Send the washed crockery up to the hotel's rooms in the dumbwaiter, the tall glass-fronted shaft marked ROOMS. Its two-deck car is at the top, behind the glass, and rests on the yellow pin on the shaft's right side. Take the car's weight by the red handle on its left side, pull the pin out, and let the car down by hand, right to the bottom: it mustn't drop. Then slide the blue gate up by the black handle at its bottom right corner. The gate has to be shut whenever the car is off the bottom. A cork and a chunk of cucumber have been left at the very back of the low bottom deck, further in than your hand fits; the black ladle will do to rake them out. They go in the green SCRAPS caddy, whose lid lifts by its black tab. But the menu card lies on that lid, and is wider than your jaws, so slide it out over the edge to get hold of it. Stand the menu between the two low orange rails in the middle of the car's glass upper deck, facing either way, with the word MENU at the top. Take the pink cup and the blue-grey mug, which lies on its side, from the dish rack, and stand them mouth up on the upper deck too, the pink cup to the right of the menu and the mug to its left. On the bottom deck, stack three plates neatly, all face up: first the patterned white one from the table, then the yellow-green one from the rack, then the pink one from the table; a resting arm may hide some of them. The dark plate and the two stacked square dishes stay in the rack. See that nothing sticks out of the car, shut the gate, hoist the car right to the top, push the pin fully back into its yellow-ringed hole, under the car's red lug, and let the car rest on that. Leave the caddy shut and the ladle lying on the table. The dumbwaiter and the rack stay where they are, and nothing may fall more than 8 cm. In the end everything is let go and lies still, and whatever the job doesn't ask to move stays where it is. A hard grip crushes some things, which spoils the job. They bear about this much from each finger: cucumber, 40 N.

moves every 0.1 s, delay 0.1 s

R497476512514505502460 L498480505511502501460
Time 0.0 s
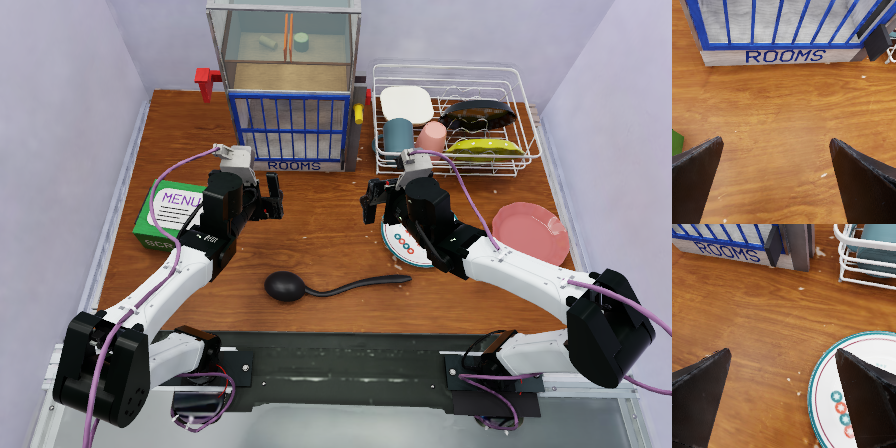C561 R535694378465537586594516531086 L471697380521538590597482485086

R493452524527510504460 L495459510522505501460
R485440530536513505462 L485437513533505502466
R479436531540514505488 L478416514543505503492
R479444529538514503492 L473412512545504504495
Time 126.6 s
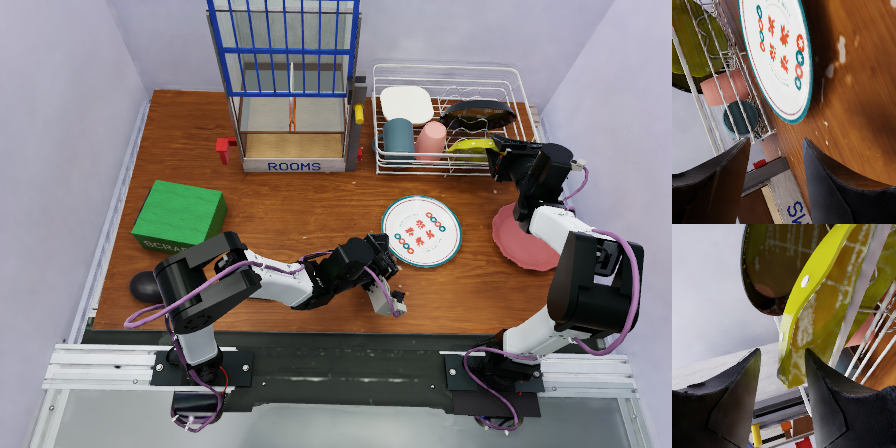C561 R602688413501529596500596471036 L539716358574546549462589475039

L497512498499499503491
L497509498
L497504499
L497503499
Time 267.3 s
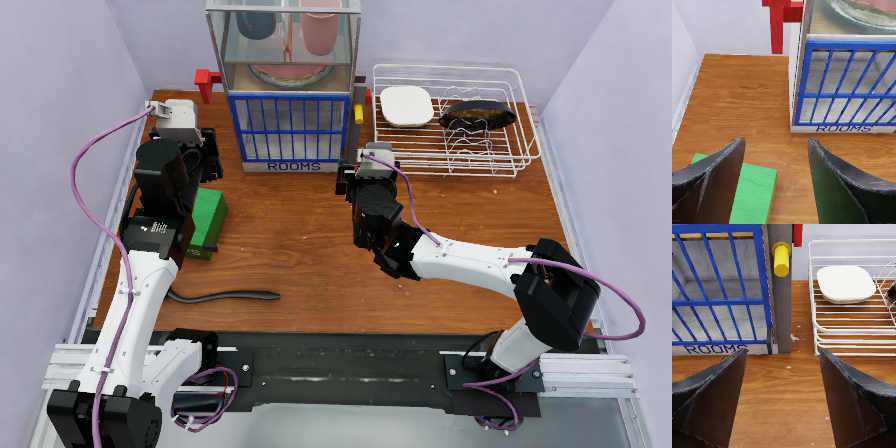C561 R523674385499500600600500501060 L446659381497517599600500503050

hold
hold
hold
hold
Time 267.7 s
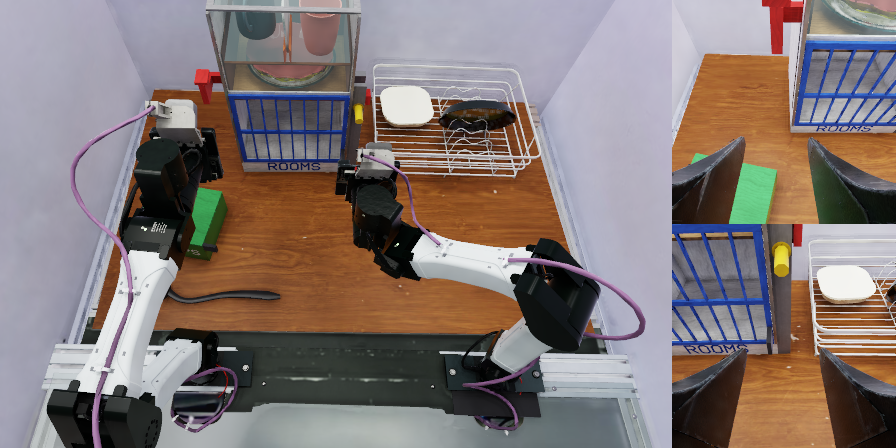C561 R523674385499500600600500501060 L446659381497517599600500503050

done
